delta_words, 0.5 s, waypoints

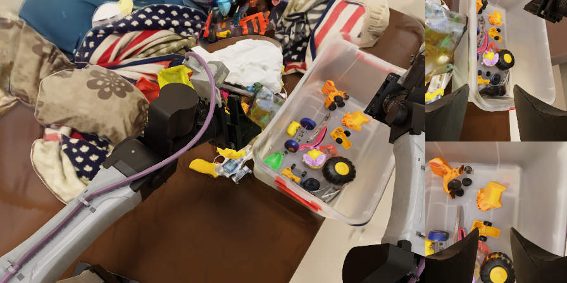R 412 587 339, 39 67 63, 85 -1 -52, 37. L 67 504 254, 78 33 53, 61 -59 -53, 52. Camera 770, -1 92 40, 100 1 0

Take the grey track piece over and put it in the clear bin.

R right 22 up 73 near 13 tipaway 5 ccw 10 tipright 2 open 1 L right 0 tipaway 0 open 1
